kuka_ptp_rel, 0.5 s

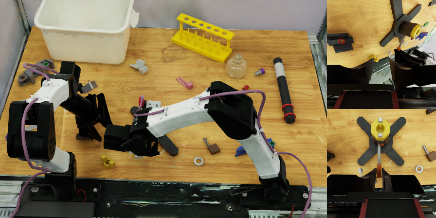R joints 83 118 84 -53 46 86, 144 70 58, 72 -6 -69, -8 -100 0, 14. L joints -2 66 38 -50 31 -15, 169 201 94, 17 -53 -83, 13 -83 55, 51. Camera -668 0 1199, 64 2 -77, 3 -100 0

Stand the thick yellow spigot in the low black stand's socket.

R: PTP_REL {A1 0.03, A2 0.05, A3 0.03, A4 -0.10, A5 -0.02, A6 0.11}
R: GRIP(0.0)
L: GRIP(51.3)
